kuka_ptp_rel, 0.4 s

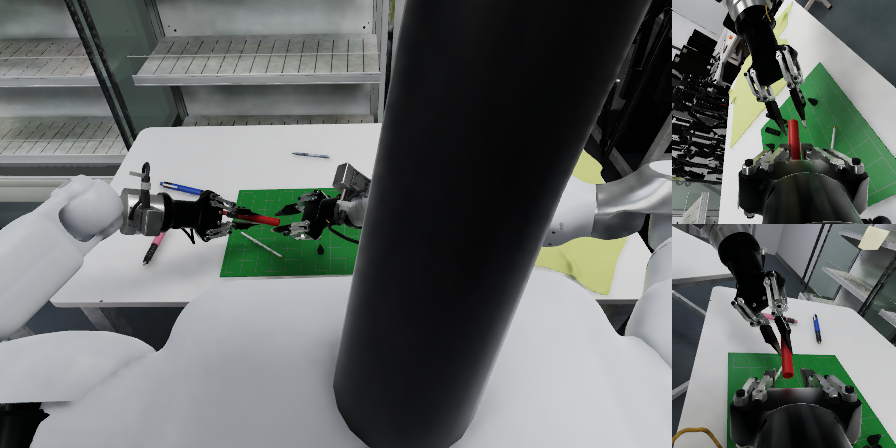R joints 9 54 -63 100 50 -17 -6, 503 149 81, 34 80 -49, 93 -22 28, 34. L joints 38 -25 2 -95 -2 -31 42, 508 188 85, 38 -78 -50, -61 20 -77, 15. Camera -102 29 688, 70 1 -71, -2 -100 -3

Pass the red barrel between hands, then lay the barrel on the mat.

R: PTP_REL {A1 0.01, A2 0.00, A3 0.11, A4 -0.08, A5 -0.05, A6 0.04, A7 -0.18}
R: GRIP(33.5)
L: PTP_REL {A1 0.08, A2 0.00, A3 -0.08, A4 -0.02, A5 0.05, A6 -0.01, A7 -0.03}
L: GRIP(0.0)
